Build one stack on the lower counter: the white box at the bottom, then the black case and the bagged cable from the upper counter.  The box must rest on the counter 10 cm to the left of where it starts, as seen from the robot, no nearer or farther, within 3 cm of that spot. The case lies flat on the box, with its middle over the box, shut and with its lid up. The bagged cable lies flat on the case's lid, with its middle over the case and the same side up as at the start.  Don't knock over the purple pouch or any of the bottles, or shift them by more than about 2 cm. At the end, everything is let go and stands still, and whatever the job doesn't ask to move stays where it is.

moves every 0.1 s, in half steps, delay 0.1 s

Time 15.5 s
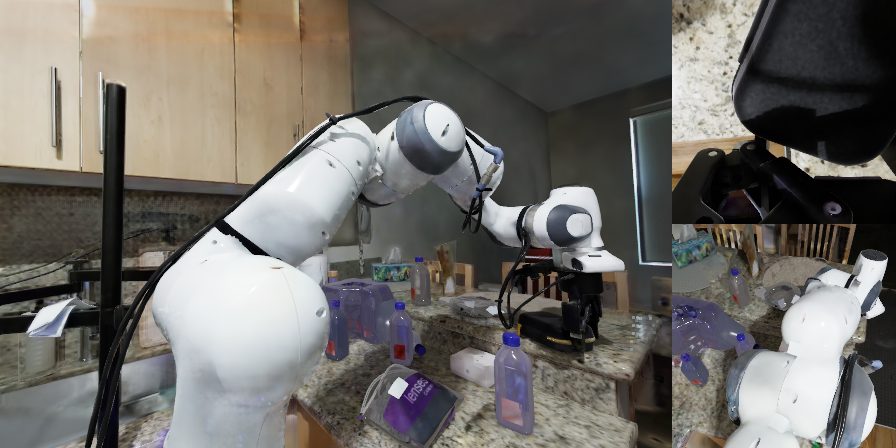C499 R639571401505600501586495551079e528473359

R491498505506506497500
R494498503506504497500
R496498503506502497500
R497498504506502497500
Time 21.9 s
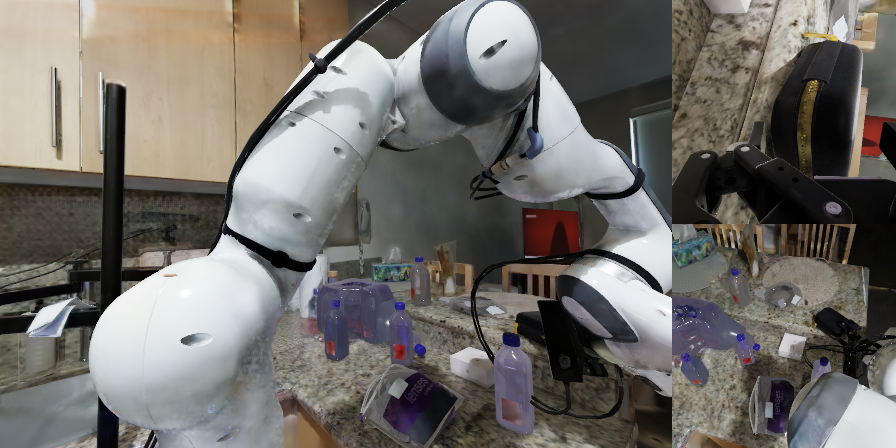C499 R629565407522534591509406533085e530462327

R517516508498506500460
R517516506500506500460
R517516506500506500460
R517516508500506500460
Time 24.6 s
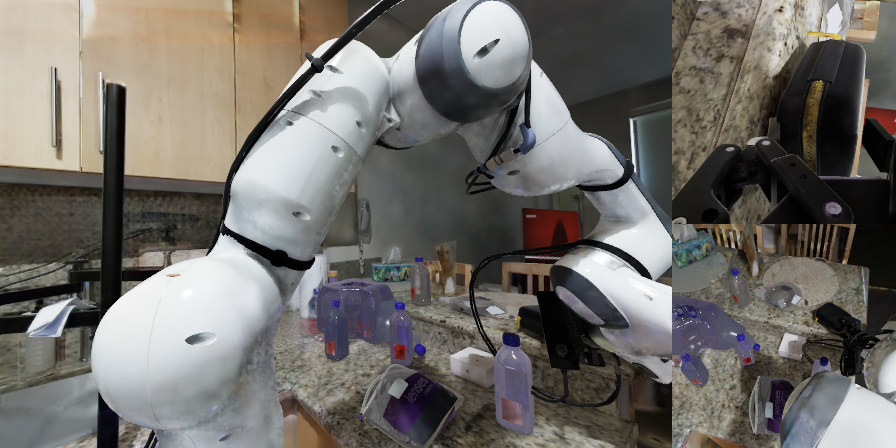C499 R631562408525535590510406534064e529461328

hold
hold
R504498499
R504498499
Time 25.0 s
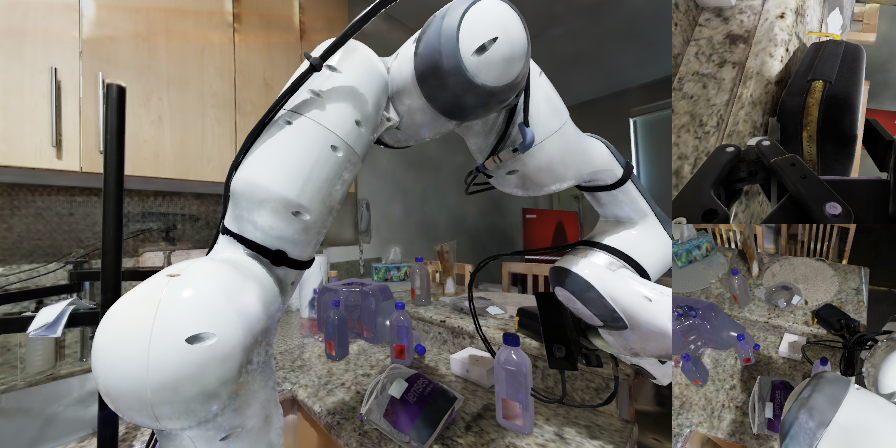C499 R630562408525535590510406534064e529461328

R504500501
R504500501
R504500501
R504500501
R504500501
R486500514500486498490
R467498527500472498490
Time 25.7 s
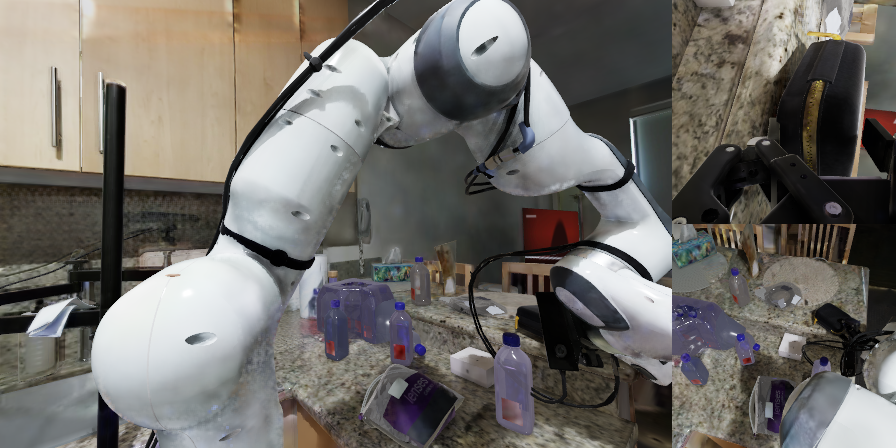C499 R630562408524535591510406533064e529461328

R450500535500460500490
R445502538500456502490
R440504536500454502490
R440506534500454502490
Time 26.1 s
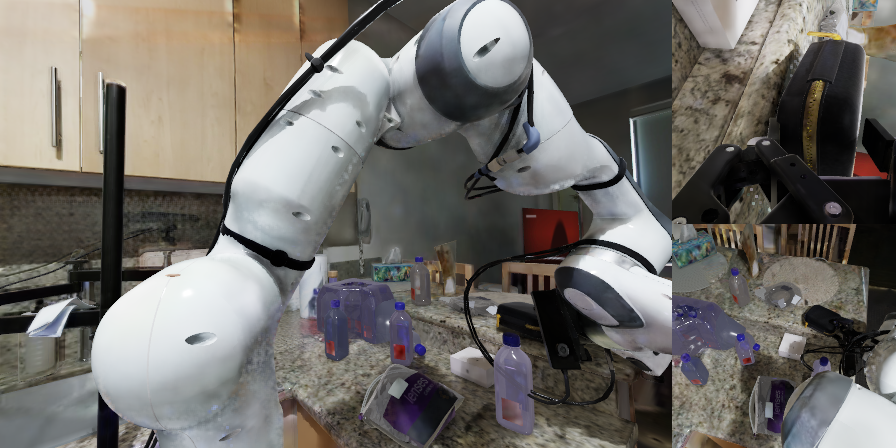C499 R621561412506534594501406534064e530461328

R438508531500452502490
R437508529501452504490
R437510525501452504490
R438512522498452502490
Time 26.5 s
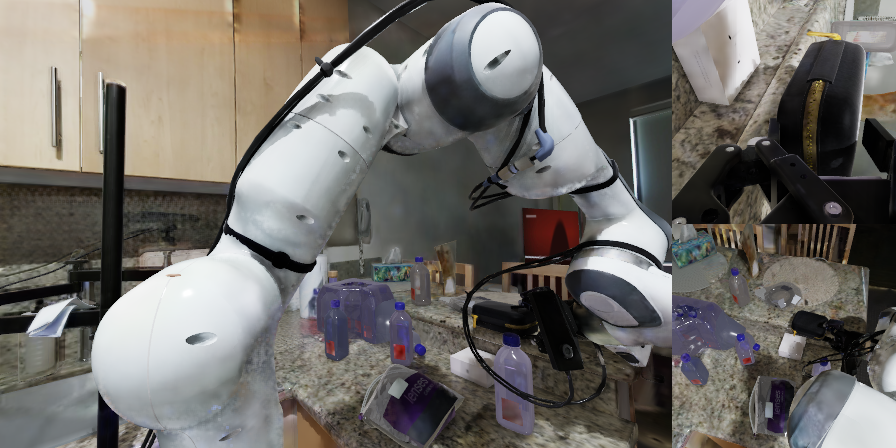C499 R609560416481534592492406533064e532464328

R442518518498454502490
R446524517498454502490
R466546517500468502490
R488568516500482502490
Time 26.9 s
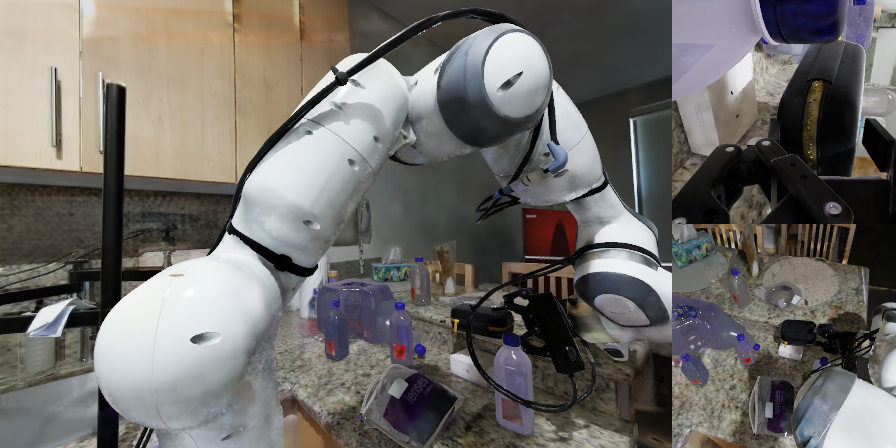C499 R599562417460535585485406531064e535467330

R502562514500492500490
R508564511
R512558511
R515554510
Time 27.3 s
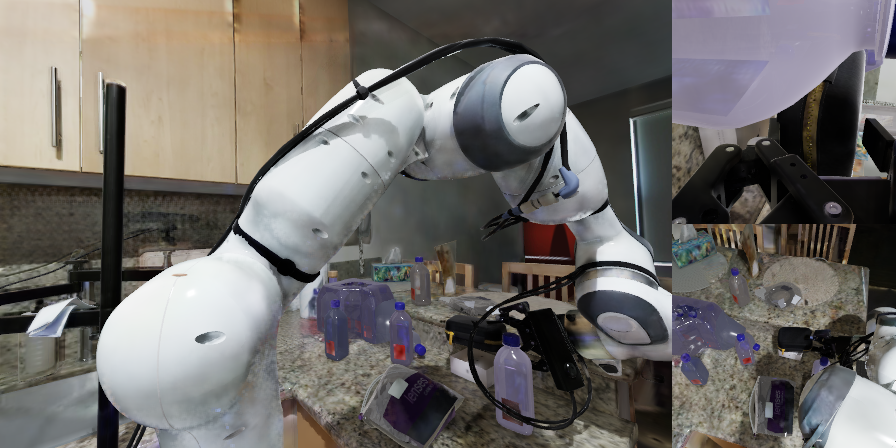C499 R596570418455534582485406531064e539473331

R516542512
R514540512
R514536514
R514534512
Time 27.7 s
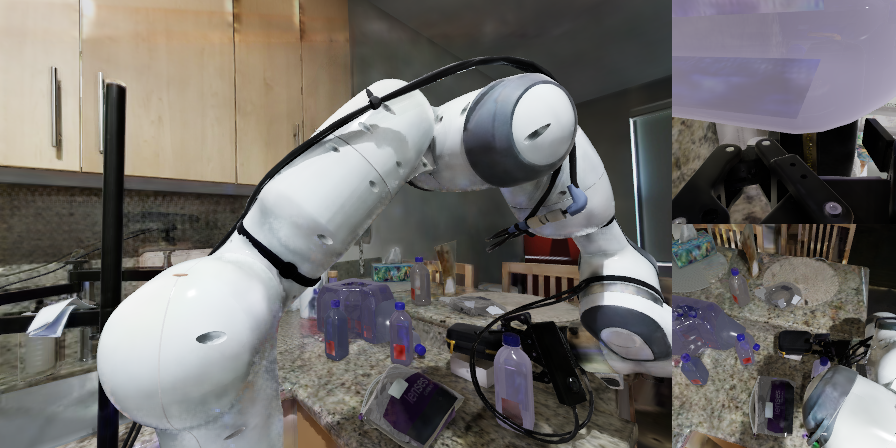C499 R597576418454533582486406530064e541476331

R514530512
R514530512
R514532512
R514532514
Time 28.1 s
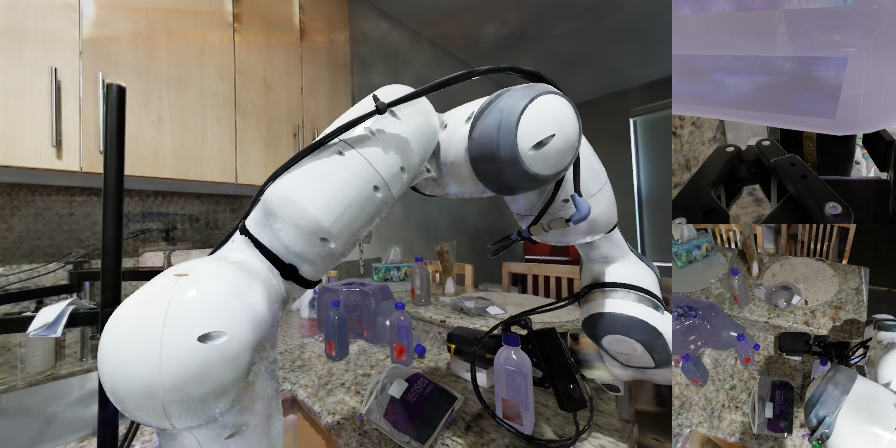C499 R597578418454533582486406530064e542478332

R514534514
R514530514
R514524512
R514520512
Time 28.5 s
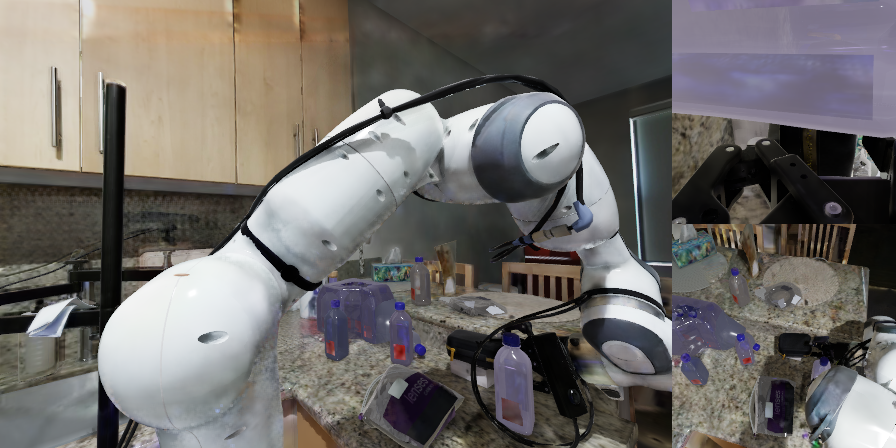C499 R597581418453533582486406530064e543480332

R513516510499502494490
R512516511499502494490
R512516511499502494490
R510514511
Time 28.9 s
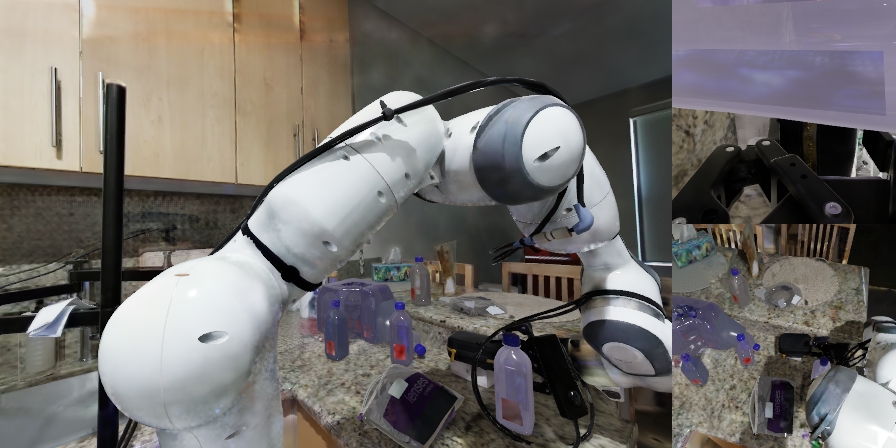C499 R598581418454533582485406530064e544481332

R507508509
R505504505
R504500501
hold
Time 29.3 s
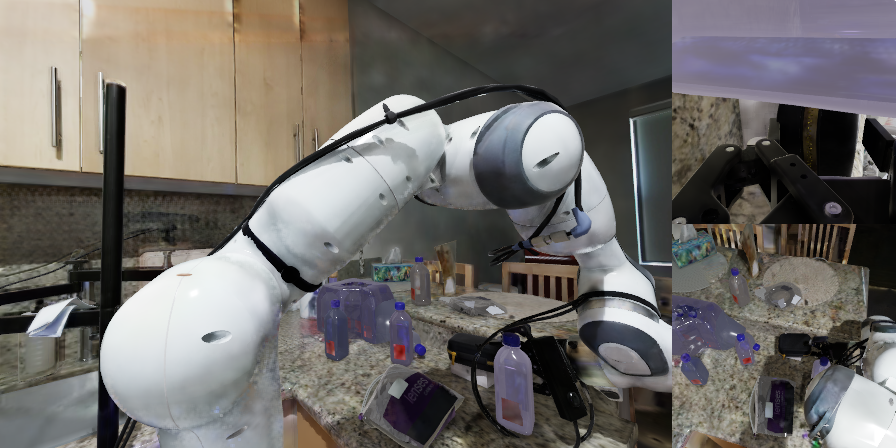C499 R598583420454535582483406530064e544482333

hold
hold
hold
hold
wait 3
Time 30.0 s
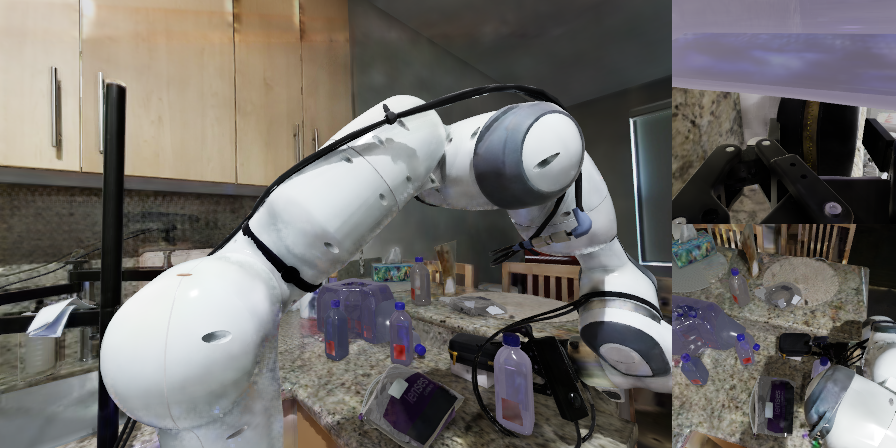C499 R599583419455534582484406530064e544482333

R498498500500500500524
R498498500500500500524
R498498500500500500524
R498500500500500500518
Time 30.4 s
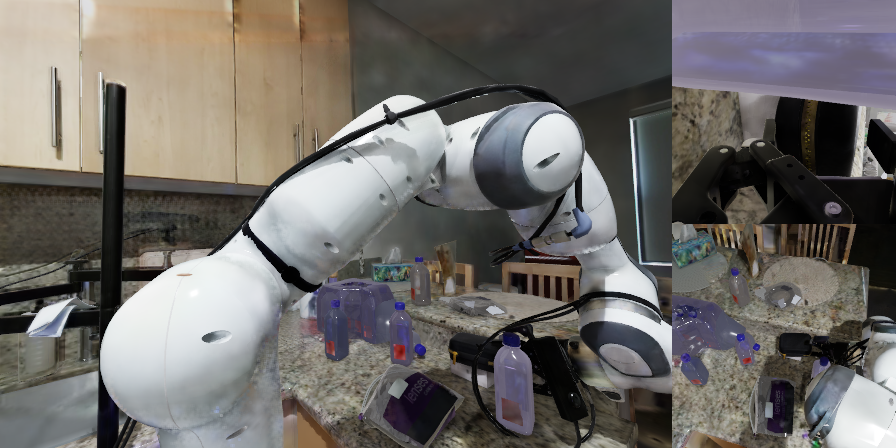C499 R599583420455534583484406530074e544482333

R498500500500500500510
hold
hold
hold
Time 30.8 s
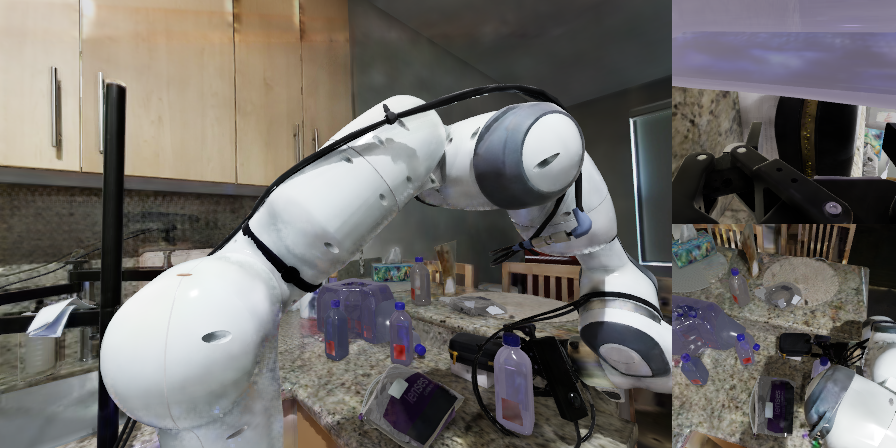C499 R599583420455534583484406530088e544482333

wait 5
R509490479
R521482459
R528460450495500493500
R531438447490498485500
R522412469480496474500
R509396489473496467500
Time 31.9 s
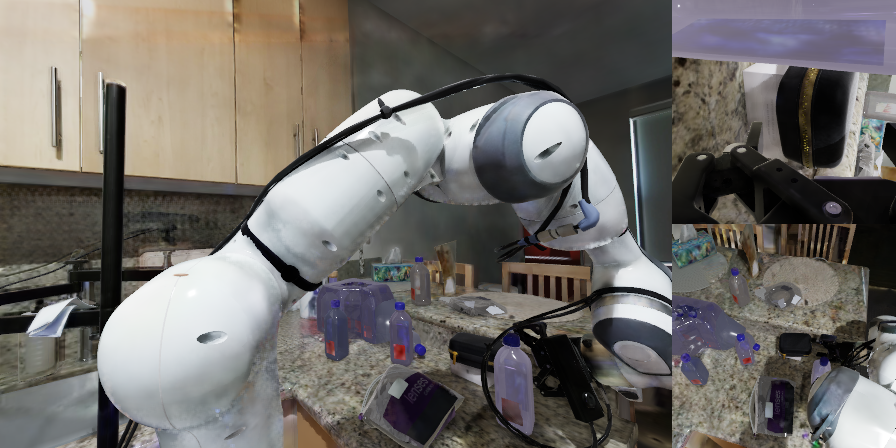C499 R604579415458537583481407531088e542479332

R499394506466496460500
R492400515460498459500
R492414527458500457500
R496426533458502459500
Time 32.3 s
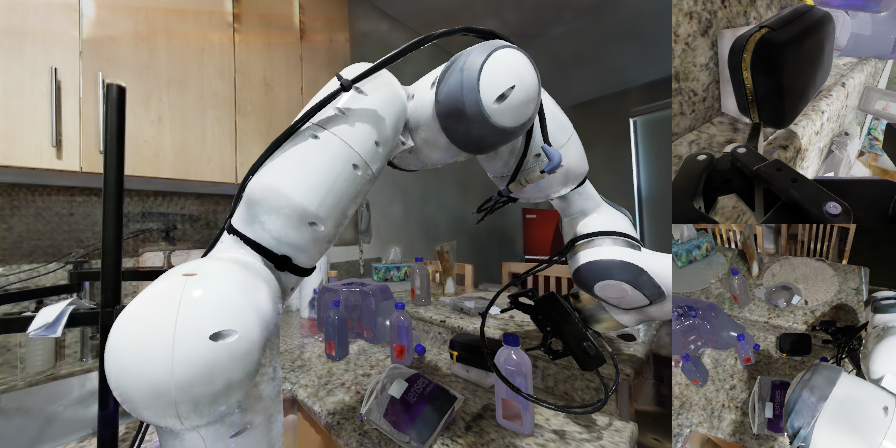C499 R607564418467554578463417541088e533466334

R502446546460502461493
R511464555462502461493
R512482541472502471494
R516494546474504473495
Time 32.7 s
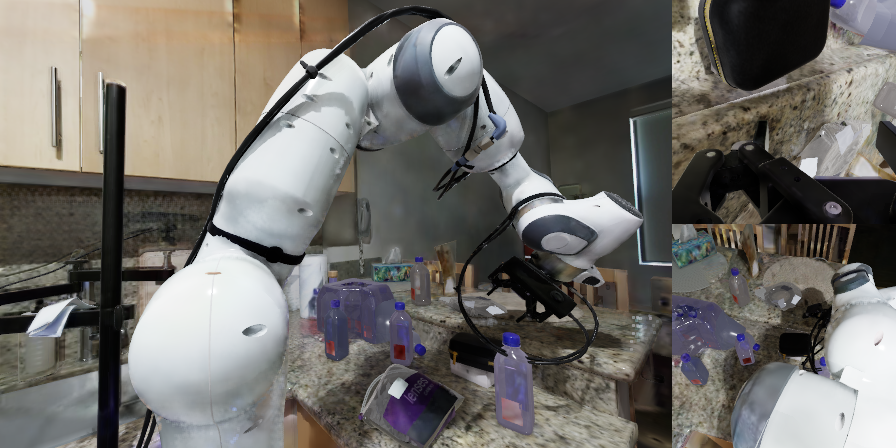C499 R608555428481571567447435554080e522458339

R525500551474504473494
R526502547474504475500
R531494562474504473495
R536492574474504469495
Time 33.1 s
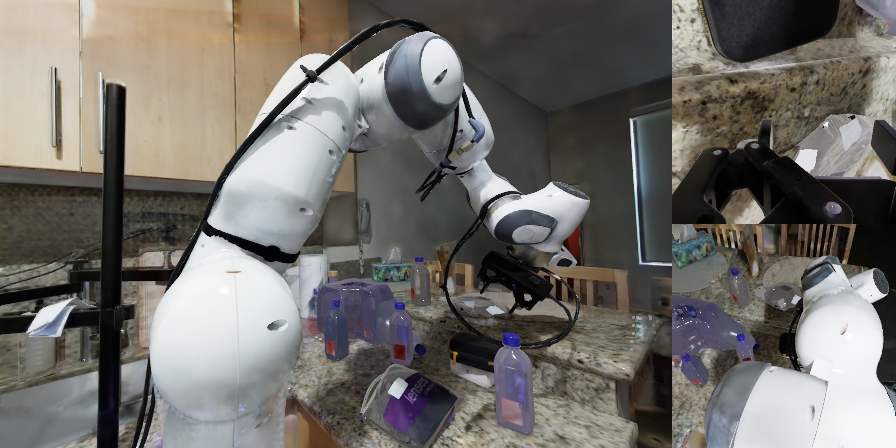C499 R610554436492580559439449560074e519457345

R539494567476504473500
R543498577476504471494
R547502580476504471494
R548504572478504473500
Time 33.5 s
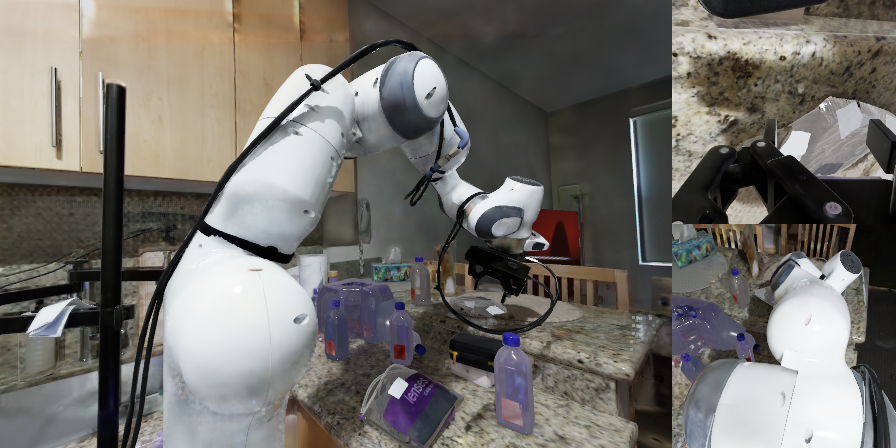C499 R612552447504586550433465566066e517458351

R548504574478504473495
R547504568480504474495
R549502562481504476500
R544502557483504478500
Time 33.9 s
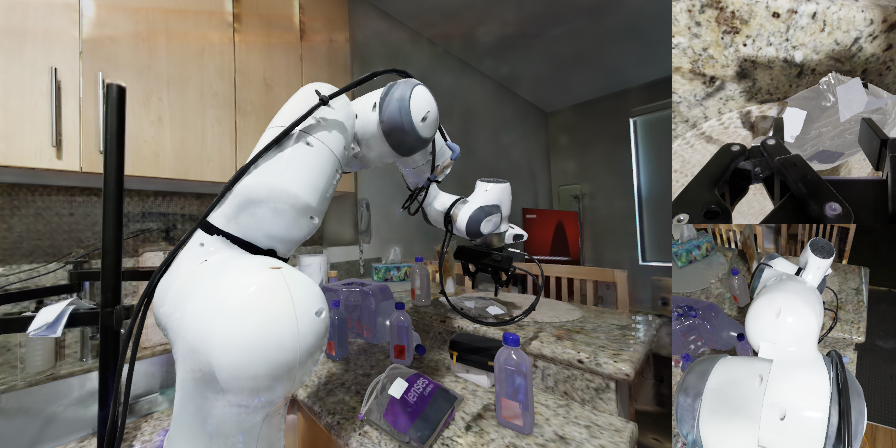C499 R615552457516590542429481568059e516462358

R540504539488504483500
R537504533490504485500
R536504525490504487500
R533504524490504487500
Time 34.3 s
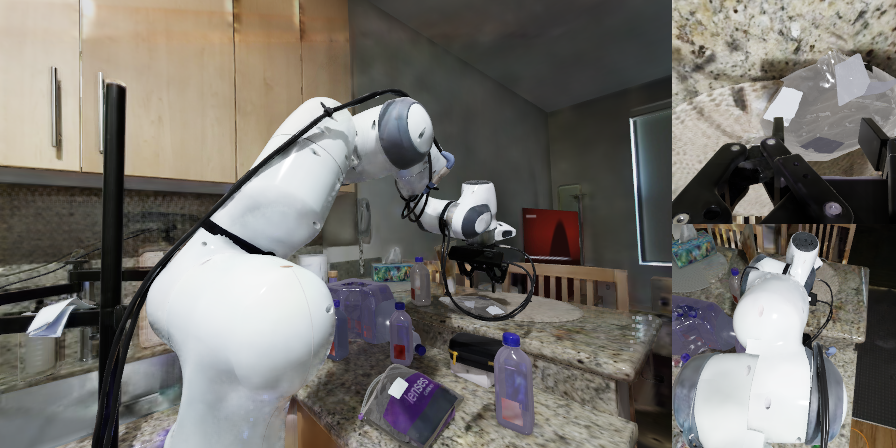C499 R617551463522590537428489569059e516466364

R529502524490504489500
R526504525490504489500
R525504523490504489500
R525504521490504489500
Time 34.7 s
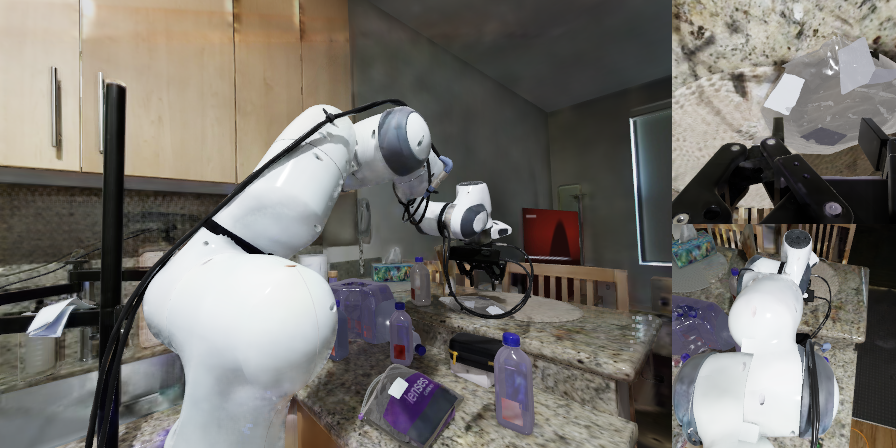C499 R619551467526590535428494569059e516468366

R522506517491504491500
R522506511493504495500
R519506506494504497500
R518506500494504497500
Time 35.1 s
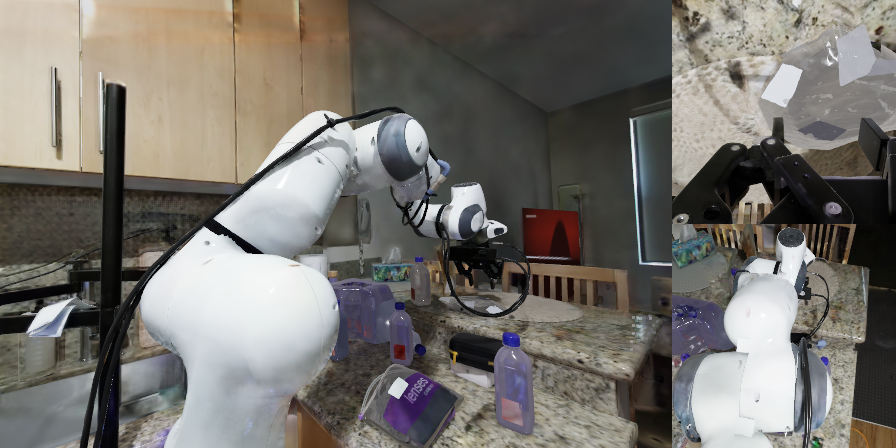C499 R620551469529590534428497569059e516470368

R516506498494504497500
R514506498494504499500
R510506501496504499500
R506504501
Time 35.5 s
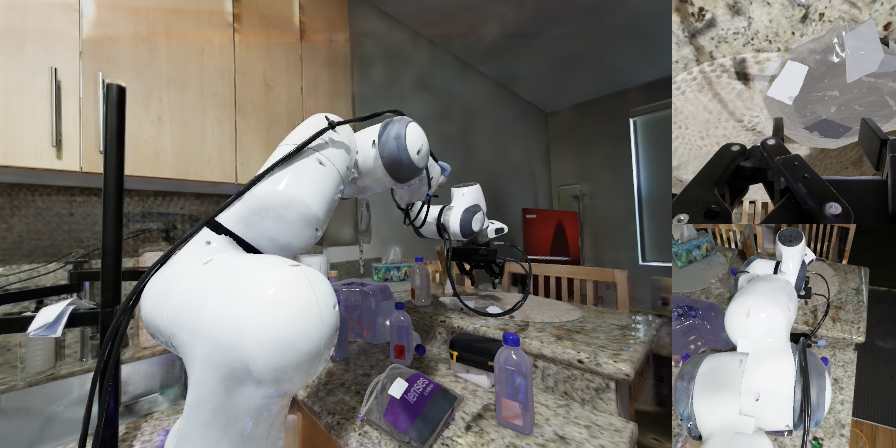C499 R622551469531590532429499570059e516471369

R504502499
hold
hold
hold
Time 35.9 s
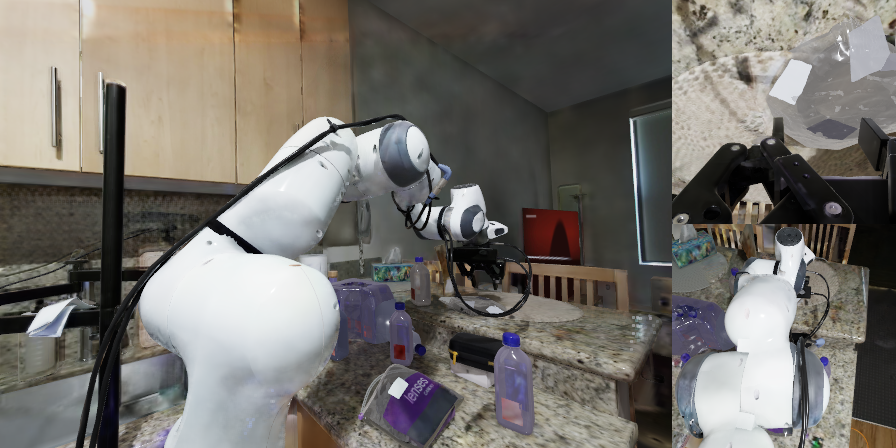C499 R623552469531590531429500571059e517472370

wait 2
R496500499
R496500499
R496500499
R496500499
R507520509
R519540518
R530562530
R542578543
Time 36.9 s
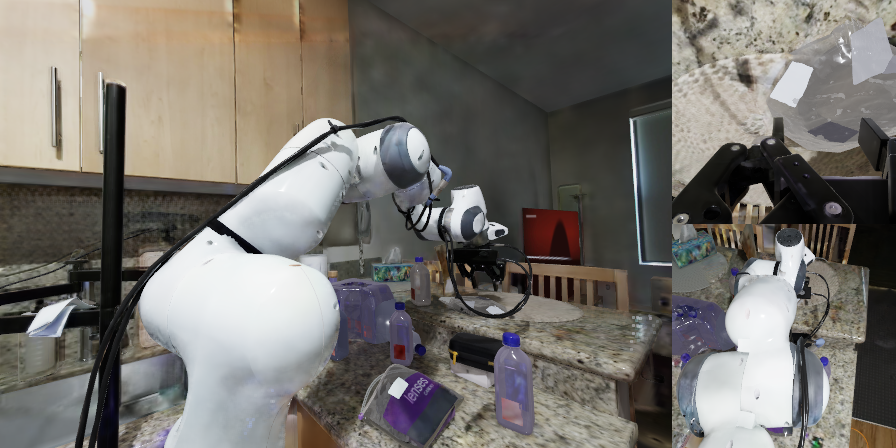C499 R623554470531590530429500571059e518474371

R541564537
R539564535
R536562529
R529552524
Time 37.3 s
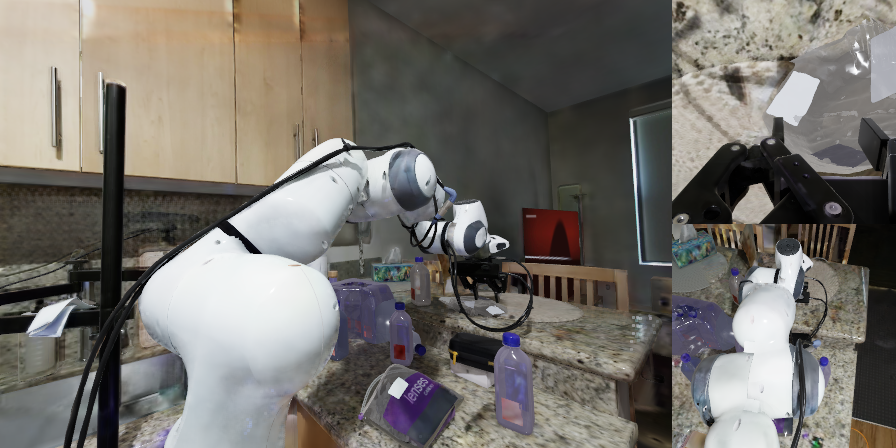C499 R626564473531590529429502571059e521483374

R523546521
R519538518
R516532514
R514520512506500501500
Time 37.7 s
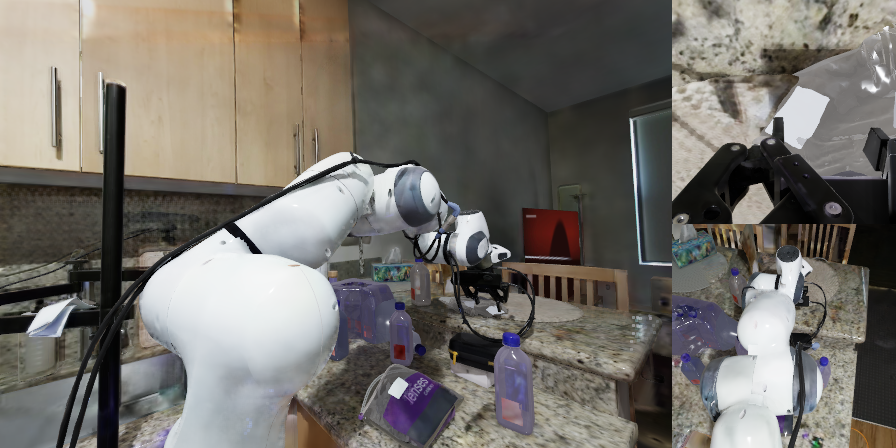C499 R628571475531591528429502570059e523489376

R514510512506500501500
R512508511506500501460
R509508509506500501460
R509508507506500501460
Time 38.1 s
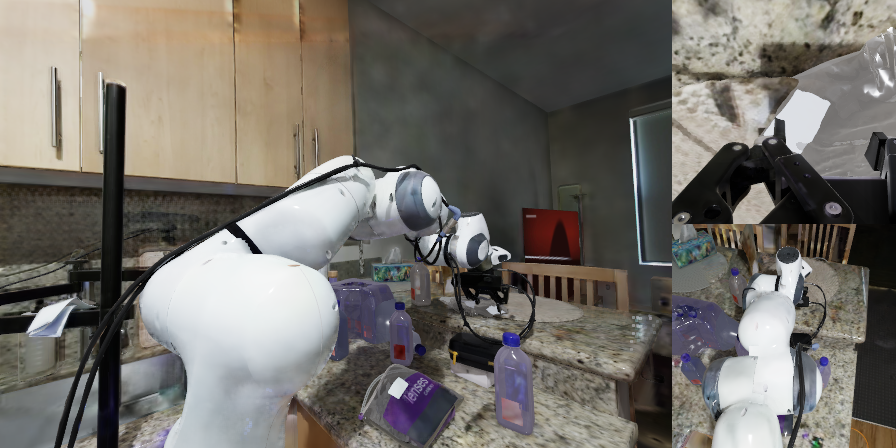C499 R629572475531591529429502570052e524491377

R509510505506500501460
R508512503504502501462
R508514501504500501471
R504514501502500502480
